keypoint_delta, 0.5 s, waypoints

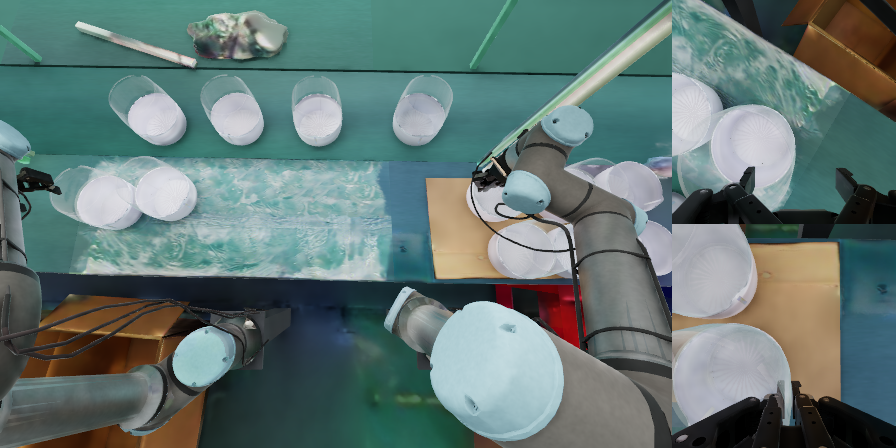R 412 766 285, 0 100 0, -100 0 0, 10. L -768 713 232, 0 100 1, -87 0 -50, 88. Camera 910, 0 97 23, 100 0 0

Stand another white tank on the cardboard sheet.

R532499501489500500509500499 L500500500500500500500500500
